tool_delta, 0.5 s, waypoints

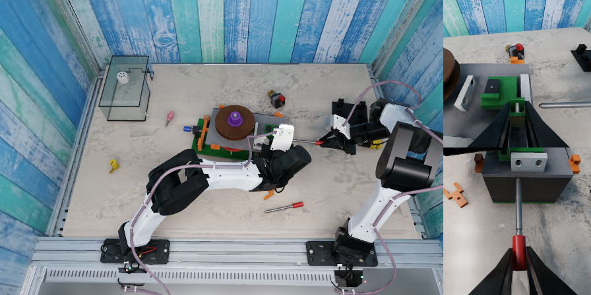R 318 855 502, -74 65 14, 17 -2 99, 14. L 166 826 501, 15 38 91, 99 -1 -16, 14. Camera 949, -1 87 49, 100 2 0

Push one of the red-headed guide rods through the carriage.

R511495499501506502486 L500500500500500500486
